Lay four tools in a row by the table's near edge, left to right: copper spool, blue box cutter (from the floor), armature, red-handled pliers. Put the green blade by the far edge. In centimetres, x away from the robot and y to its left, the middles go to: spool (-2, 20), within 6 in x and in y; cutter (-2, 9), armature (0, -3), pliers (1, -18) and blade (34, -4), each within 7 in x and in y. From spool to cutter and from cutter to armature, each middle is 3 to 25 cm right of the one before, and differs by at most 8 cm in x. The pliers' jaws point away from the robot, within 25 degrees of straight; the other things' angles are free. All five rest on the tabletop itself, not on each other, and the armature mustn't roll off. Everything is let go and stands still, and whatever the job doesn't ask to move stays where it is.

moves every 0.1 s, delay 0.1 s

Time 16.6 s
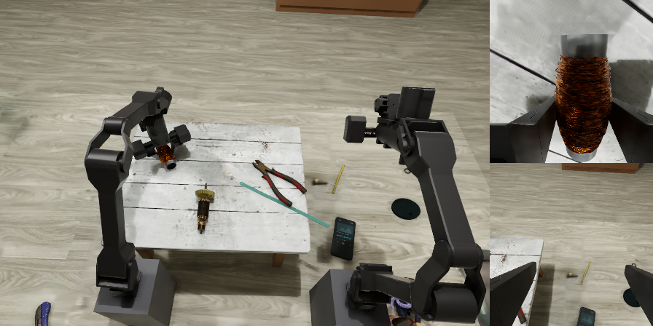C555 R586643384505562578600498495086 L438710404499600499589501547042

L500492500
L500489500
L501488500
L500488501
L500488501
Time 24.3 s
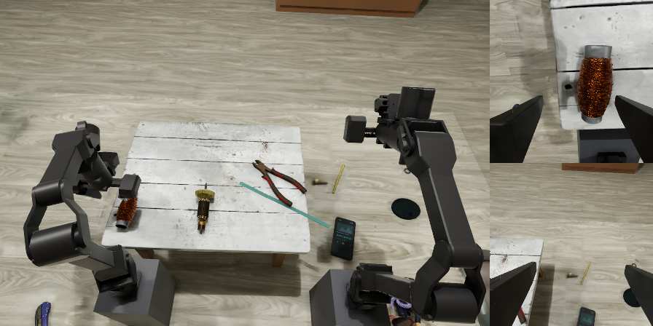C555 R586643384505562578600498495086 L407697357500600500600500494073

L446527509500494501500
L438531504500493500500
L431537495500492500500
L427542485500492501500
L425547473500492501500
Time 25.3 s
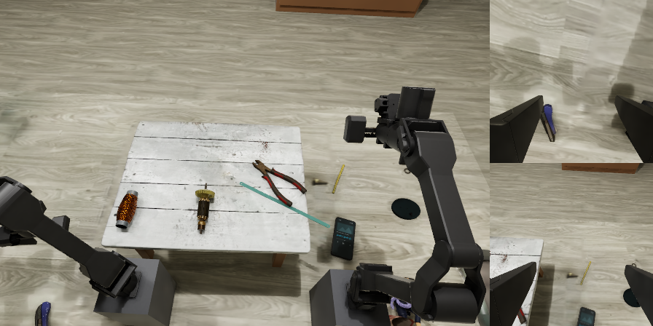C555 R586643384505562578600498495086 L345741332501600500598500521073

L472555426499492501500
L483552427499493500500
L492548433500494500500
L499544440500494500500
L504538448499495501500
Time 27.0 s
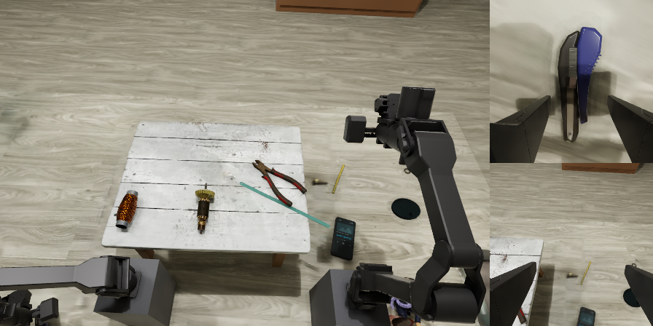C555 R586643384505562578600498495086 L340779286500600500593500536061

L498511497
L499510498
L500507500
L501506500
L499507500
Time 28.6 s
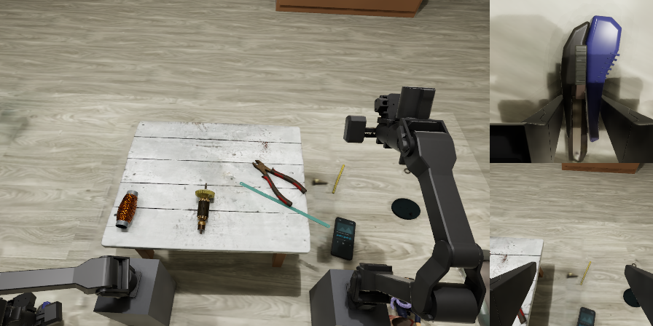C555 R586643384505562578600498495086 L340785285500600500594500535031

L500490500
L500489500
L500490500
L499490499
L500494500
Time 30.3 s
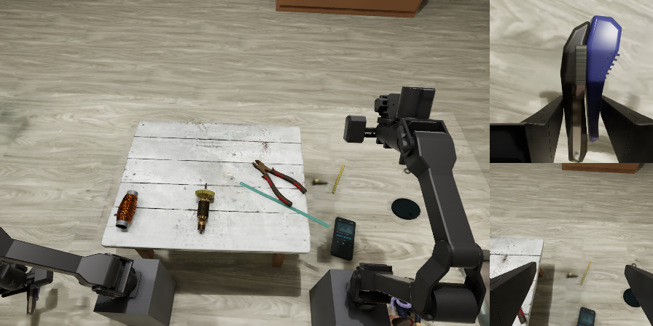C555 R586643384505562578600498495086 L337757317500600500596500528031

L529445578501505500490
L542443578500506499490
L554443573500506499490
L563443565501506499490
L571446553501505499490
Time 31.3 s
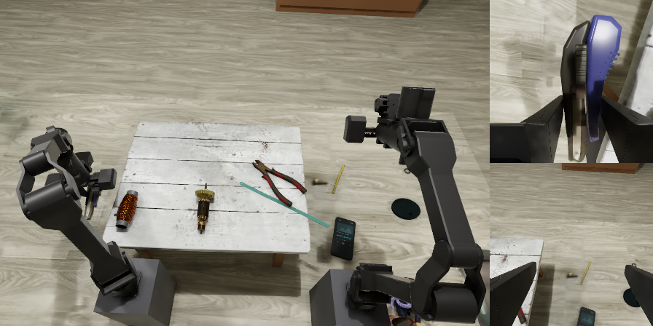C555 R586643384505562578600498495086 L395704366500600500599500510031

L559470490500504499490
L550476486500503499490
L541481484500503500490
L532485485
L522489488500502500490
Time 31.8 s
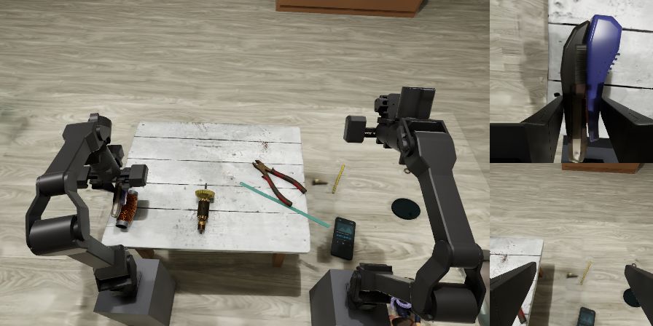C555 R586643384505562578600498495086 L418692359500600500600501503031

L512494492
L504498497
hold
hold
hold
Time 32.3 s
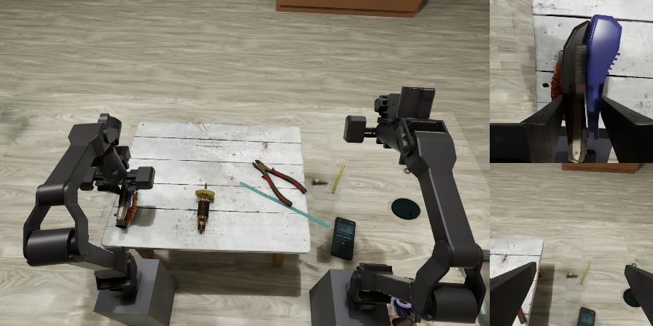C555 R586643384505562578600498495086 L421690357499600500600501503031

hold
L505504501
L519515502500502499490
L535528501500504499490
L546535498500504499490
L547536492500504500490
L541532489500504500490
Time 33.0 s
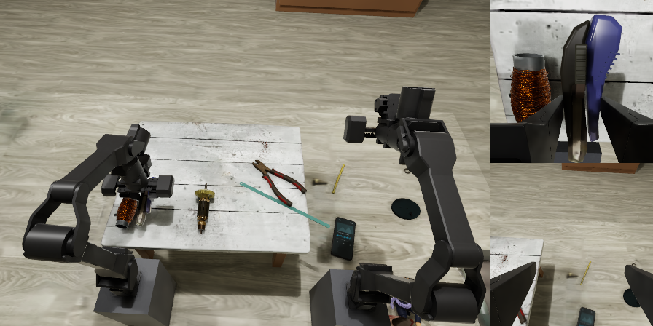C555 R586643384505562578600498495086 L437703356499600500600501497031

L526521490499503500490
L510509495
L502502499
hold
hold
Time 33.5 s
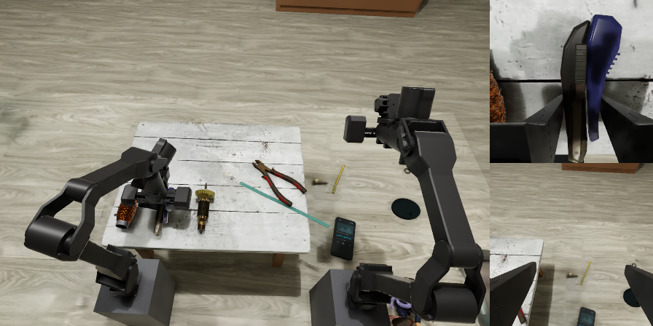C555 R586643384505562578600498495086 L444708354499600500600501495031

hold
L500502500
L500504500
L500505500
L500505500
L500504499
L500504499500499500490
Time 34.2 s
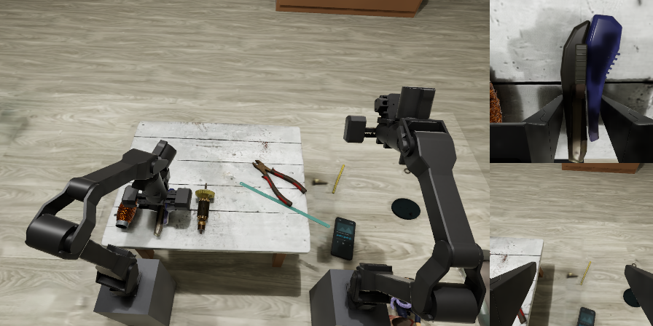C555 R586643384505562578600498495086 L444710354499600500600501495031

L500504500
L500505500
L500505500
L500504499
hold
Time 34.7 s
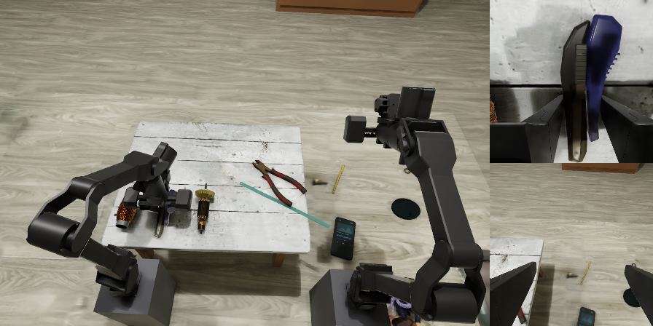C555 R586643384505562578600498495086 L444712354499600500600501496031

hold
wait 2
L500500500500499500524
L500500500500499500524
L500500500500500500523
hold
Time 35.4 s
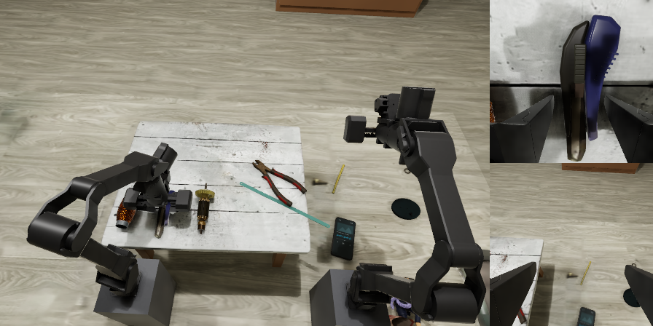C555 R586643384505562578600498495086 L444712353499600500600501496056

hold
hold
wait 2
L500495500
L499491500
L500488500
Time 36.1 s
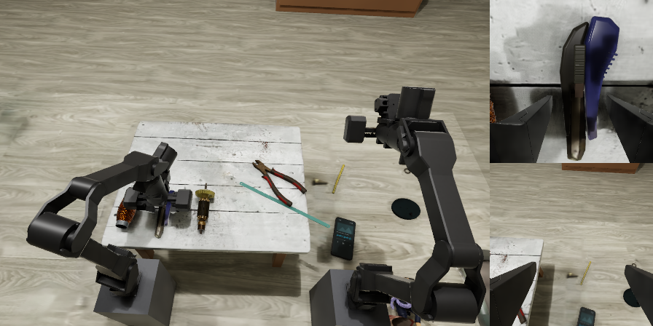C555 R586643384505562578600498495086 L444711354499600500600501496054

L500488500
L500487500
L500487501
L500487500
L500488500
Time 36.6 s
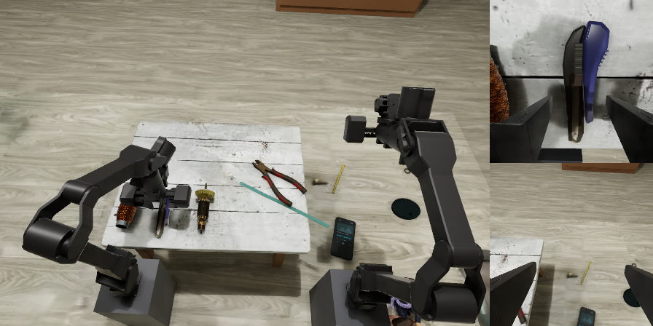C555 R586643384505562578600498495086 L444705353499600500600501496054

L500488500
L500488500
L500492500
L500497500
hold
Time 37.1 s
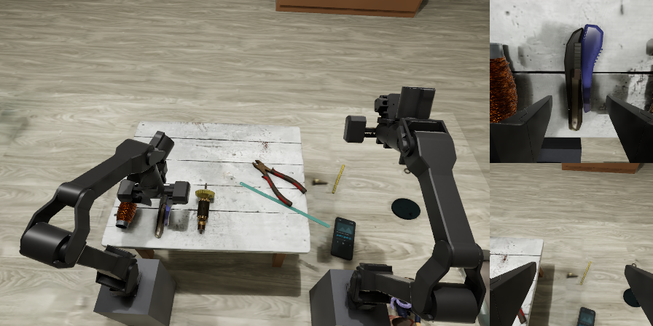C555 R586643384505562578600498495086 L444700353499600500600501496054

hold
R497503502499499500500
R490510507495496499500
R480520513490492498500
R470531517485488497500
R460539518481484495500
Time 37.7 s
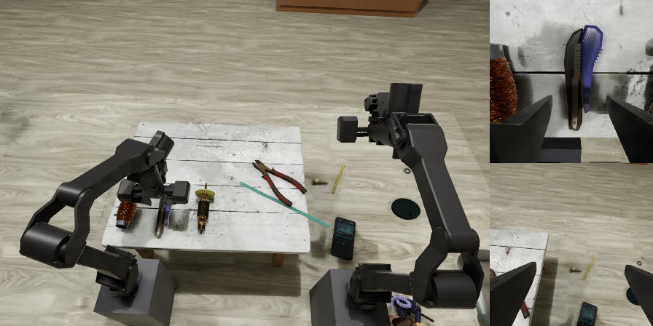C555 R580651389499571570600496505086 L444700353499600500600501496054

R451547517478482494500
R445553513476480493500
R442558507476479492500
R441561500476478491500
R443560492477478491500
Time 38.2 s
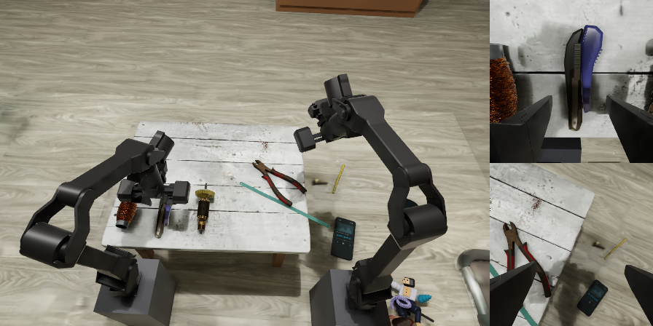C555 R553677394491594534591494541086 L444700353499600500600501496054

R448557486479479490500
R455550483481482491500
R465542483484485492500
R475532485489489494500
R486520491494493496500
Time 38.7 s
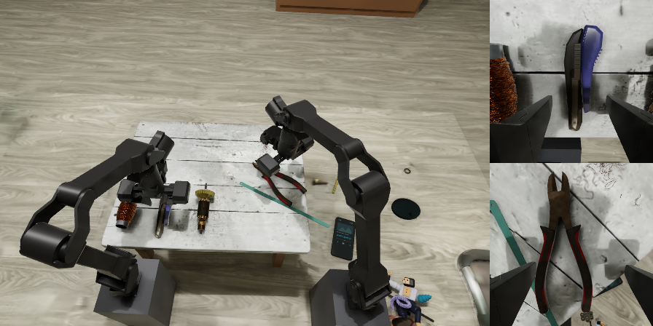C555 R532701386499600502574500567086 L444700353499600500600501496054

R494508497497497499500
R499501500
hold
hold
hold
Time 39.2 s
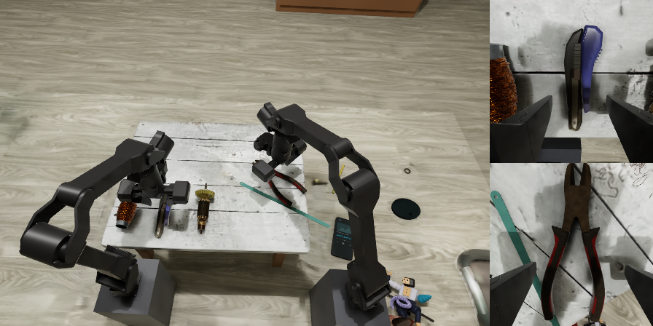C555 R531703385500600499573501569086 L444700353499600500600501496054

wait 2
R499504499
R499508499
R499510498
R499511498500501500500
R499511497
R499511498
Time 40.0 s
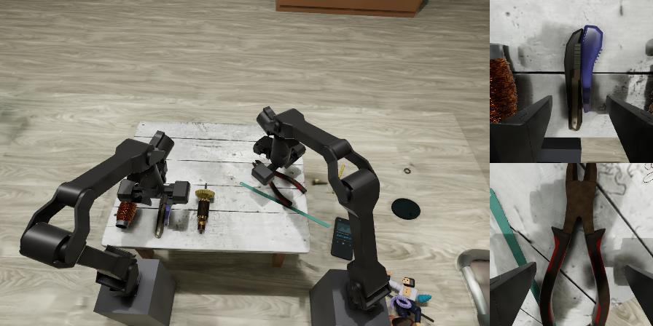C555 R531707384500600499573501568086 L444700353499600500600501496054

R499507498
R500507499
R500507500
R500506500
R500504501
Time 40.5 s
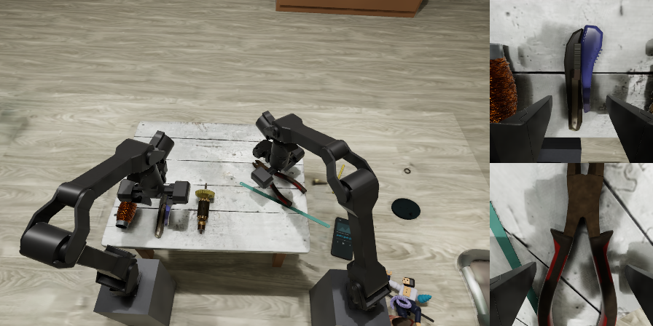C555 R531711384500600499573501568086 L444700353499600500600501496054

R500504500
R500502500500500499460
R500501499500501499460
R500501500500501500460
R501501500500500500460
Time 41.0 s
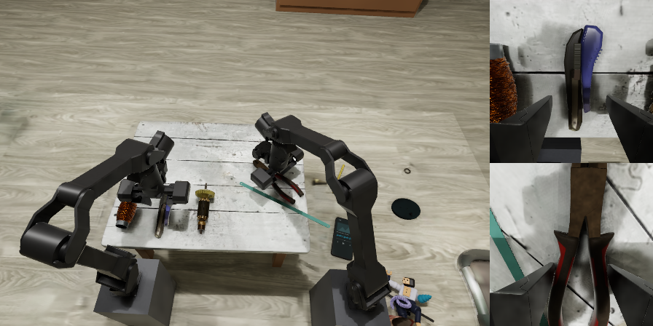C555 R530712383500600499574501568042 L444700353499600500600501496054

R501500501500500500460
R500500500500500500460
R500500500500500500460
R500501499500500500460
R500496500
R500492499
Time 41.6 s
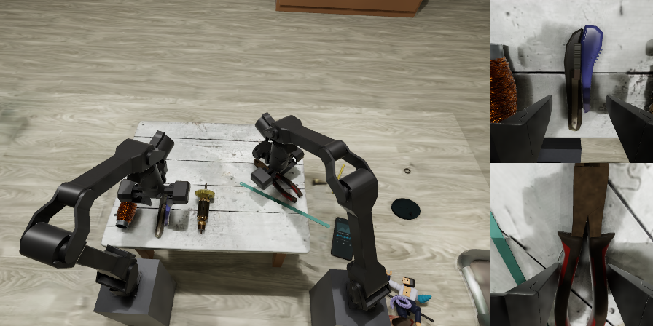C555 R530712384500600499574500568041 L444700353499600500600501496054

R500489500
R499488501
R499487502
R499488501
R499491501
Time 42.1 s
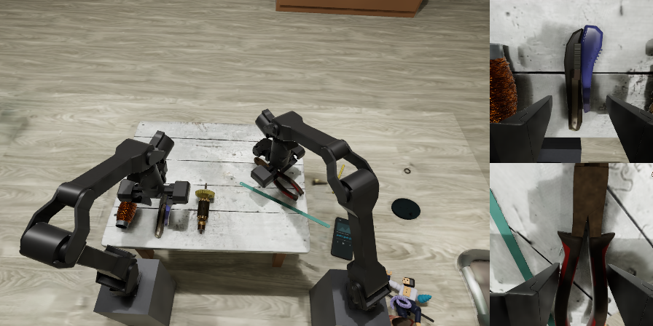C555 R531707383500600499574501568041 L444700353499600500600501496054

R499496501
hold
hold
hold
R499498501
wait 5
R509495505500503500490
R531484517500512500490
R556472527500522500490
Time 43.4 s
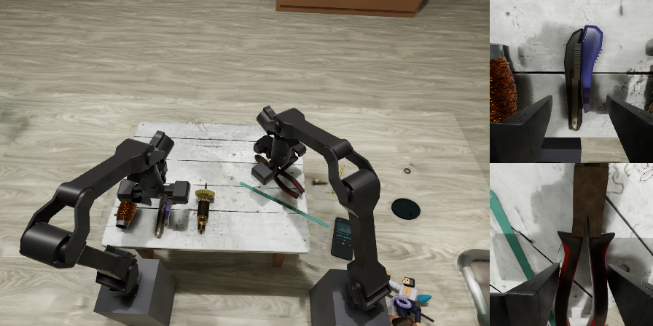C555 R535704387500600500577501564041 L444700353499600500600501496054

R572465528500527500490
R570467520500525500490
R549477510500517500490
R520490503500507500490
R503499499
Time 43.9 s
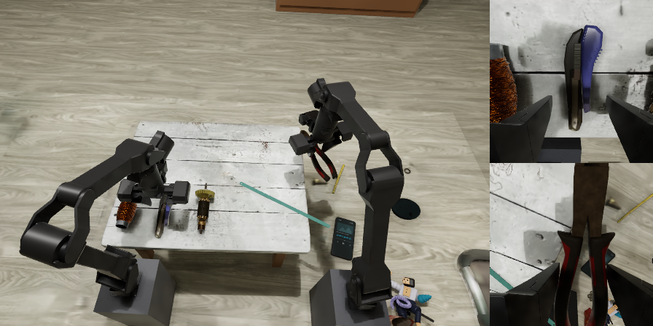C555 R562691395500600500594500534041 L444700353499600500600501496054

hold
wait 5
L501499501500501500500
L505497505500505500500
L510495510500511500500
L516493516500518500500
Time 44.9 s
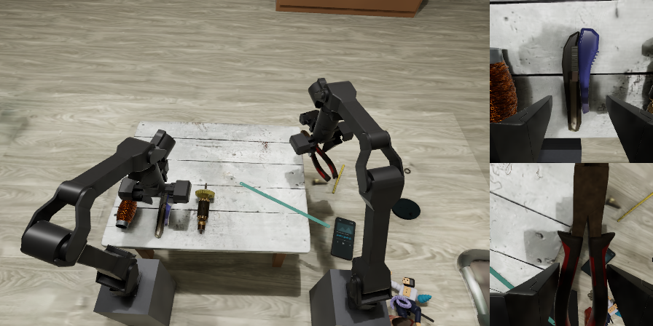C555 R561691395500600499594500534041 L445699355499600500599501490054

L522491520500523500500
L528490523501527500500
L534490525501530501500
L539490525501533501500
L544492525501537501500
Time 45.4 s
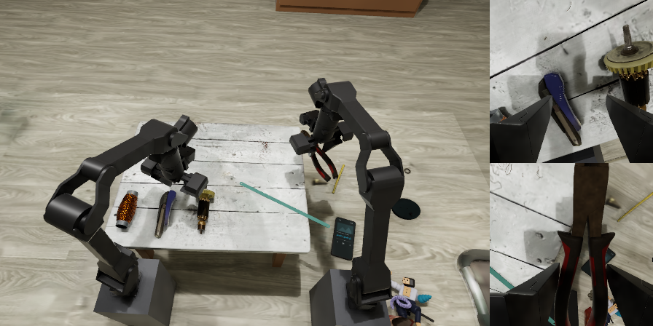C555 R561691395500600499594500534041 L460695366500600500584500445054

L547495523501538501500
L551497521501539501500
L553500517501540501500
L555503513501540501500
L555505508501539501500
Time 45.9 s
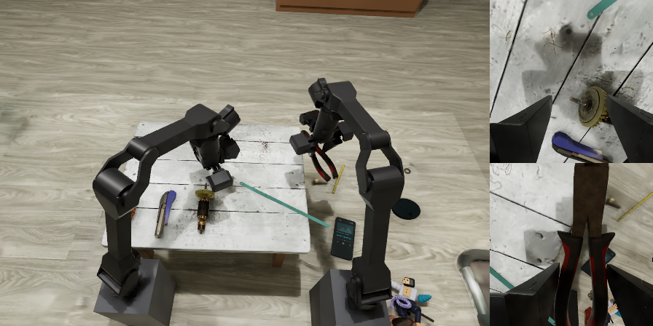C555 R561691395500600499594500534041 L486695376500600500530500404054

L553507504500537500500
L550509500500535500500
L547510497501533500500
L542510494501529501500
L535510493501525501500
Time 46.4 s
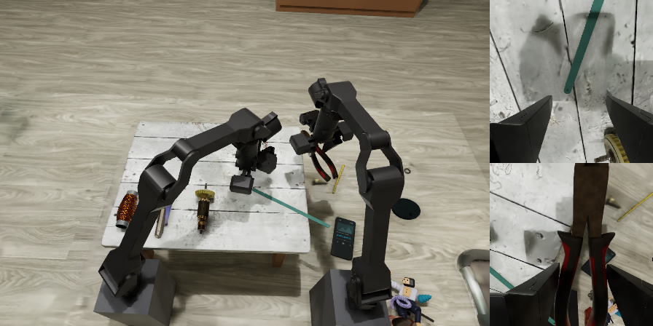C555 R561691395500600499594500534041 L510700375500600500471500404054

L528508494501520500500
L520507494500515500500
L512504497500509500500
L505502498500504500500
hold
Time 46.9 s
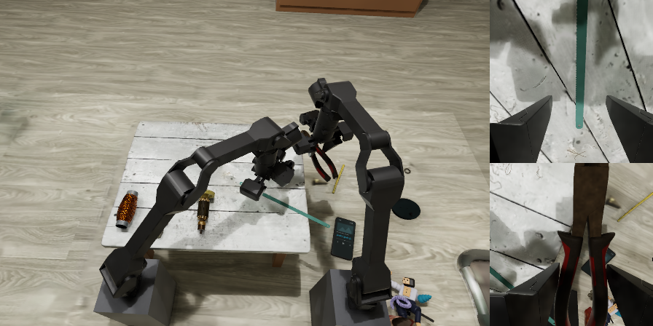C555 R561691395500600499594500534041 L518703373500600500450500413054

hold
hold
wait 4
L500505500500499500482
L499511499500499500482
L499513498500500500494
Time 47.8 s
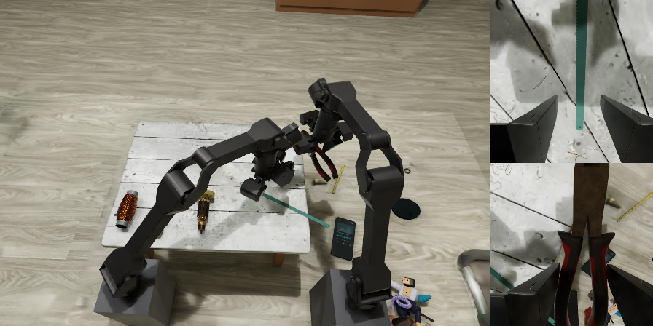C555 R561691395500600499594500534041 L518705373500600500451500413029

L500513498500500500507
L499515498
L498511497
R500498501 L498507497
R500498501 L497507496498500502500
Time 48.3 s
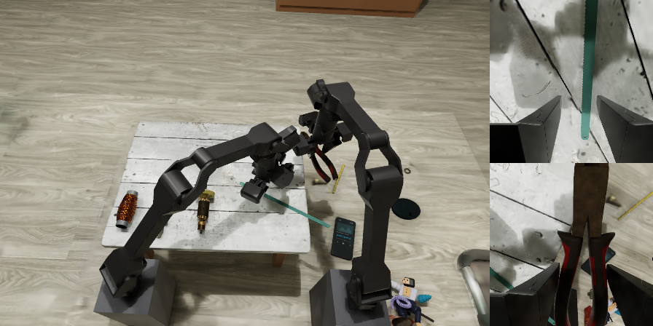C555 R561692394501600498594500535041 L519707374504600503451505413035

L497506497
L498506497
L498505498
L498504498
L499503499
L499502499
hold
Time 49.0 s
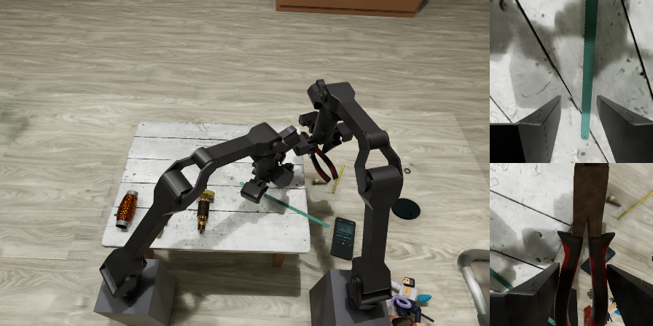C555 R561692395501600498594499535041 L519707374504600503451504413035

R505499502500502500490
R510498503500504500490
R512498504501505501490
R500500500500500500490 L501493499
R500500500500500500490 L509480503504500495500
R494494499 L506487503503500497500
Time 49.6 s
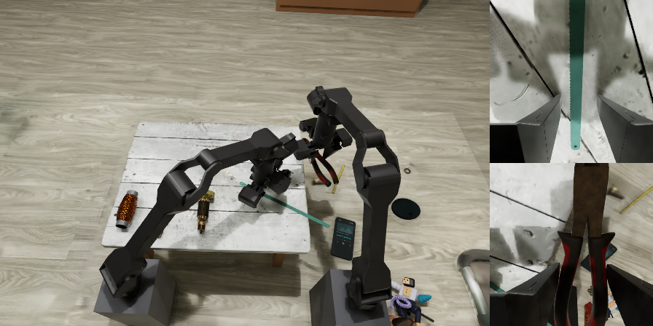C555 R563698394503600493594500533040 L516712371497600498451497413036

R494496499 L505490505503500497500
R497504497 L504491505502500497500
R497504497 L505491505502500497500
R497503497 L505491505502500497500
R497504497 L503493504502500498500
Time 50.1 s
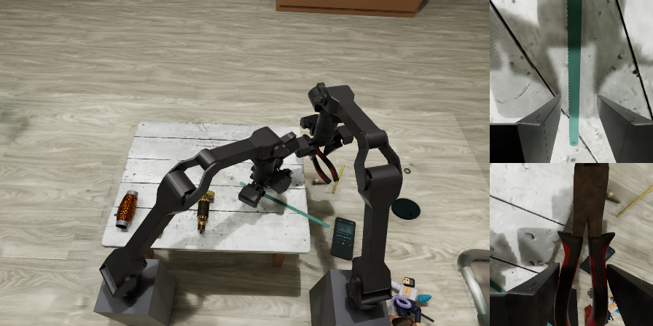C555 R563695395503600497595499532040 L517711371497600498451497413036

R497504497 L502495503
R497504497 L501497501
R499504498
R500503498
R500502499
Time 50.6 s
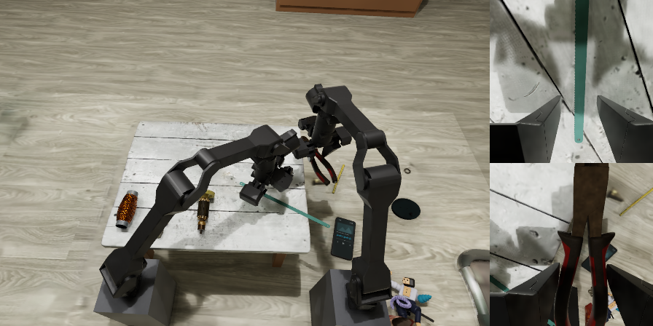C555 R562696394503600494594499533040 L518710372500600500451500413036

hold
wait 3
R500500505
R499498510
R499497513
R500497514
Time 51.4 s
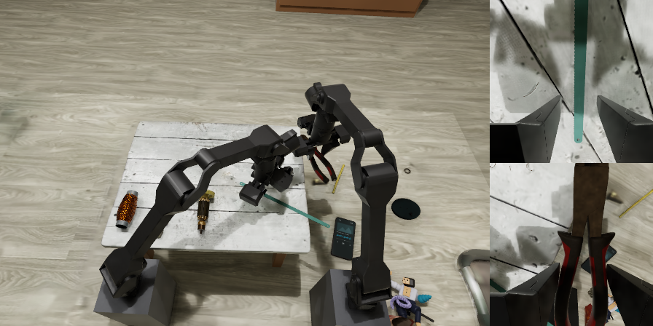C555 R561696397503600495594499533040 L518710372499600500451500413036

R499498509
R504499507
R509500507
R509499508
R509500505
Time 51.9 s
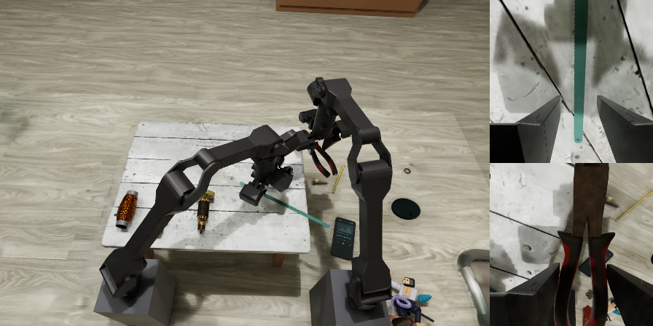C555 R564695402502600495594500533040 L518710372499600500451500413036

R510501501
R511501500
R511501500
R509500501
R506500500
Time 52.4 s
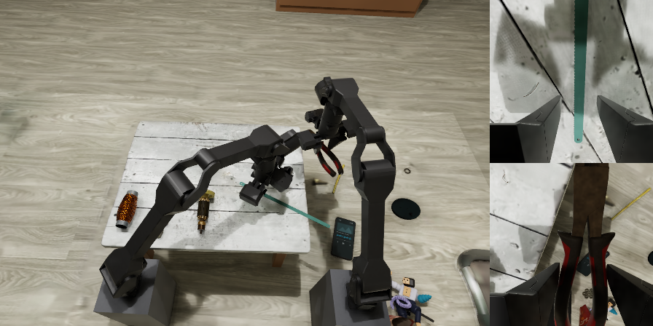C555 R569696402502600494594500533040 L518710372499600500451500413036

R506500500
R506501499
R507500499
R506500498
R505499499
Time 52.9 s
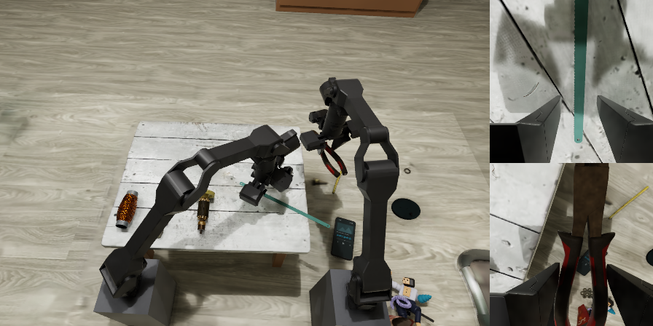C555 R572696401502600494594500533040 L518710372499600500451500413036

R505500499
R506501499
R505500499
R504500499
R505499499
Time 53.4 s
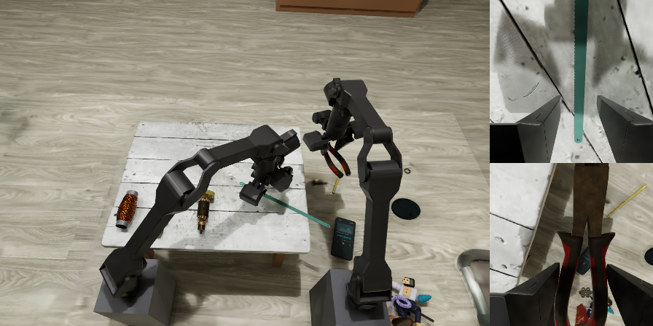C555 R574697401502600494594500533040 L518710372499600500451500413036

R504500499
R505500499
R505500500
R505500499
R504500499
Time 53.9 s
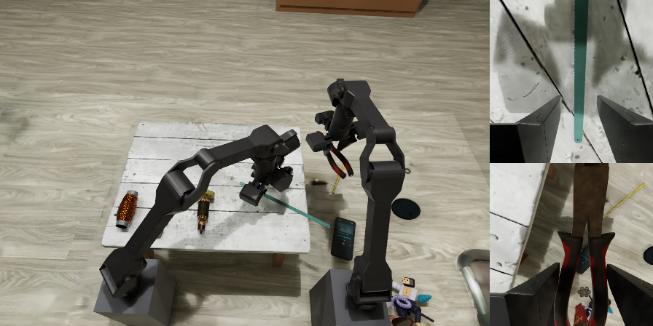C555 R576697400502600494594500533040 L518710372499600500451500413036

R502500500
hold
hold
hold
hold
